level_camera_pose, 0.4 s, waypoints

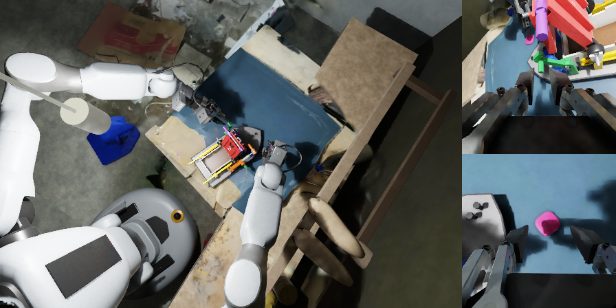R 201 1046 159, 24 86 45, 91 -4 -40, 60. L -20 960 262, 73 60 -33, -68 55 -48, 23. Camera 1087, 0 99 13, 100 0 0
R550761290524586545591496460060 L495740316573560467432555452023

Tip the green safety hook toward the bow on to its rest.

R550761290523586545591496460060 L497742315573560467433556452023
